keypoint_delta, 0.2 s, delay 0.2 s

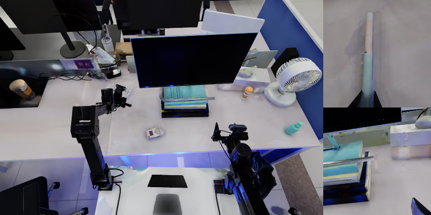R 316 794 382, -4 12 99, 99 13 2, 88. L -241 925 629, 29 67 68, 92 -1 -39, 10. Camera 957, -1 85 52, 100 1 0

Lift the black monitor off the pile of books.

L476497526540499464564499469
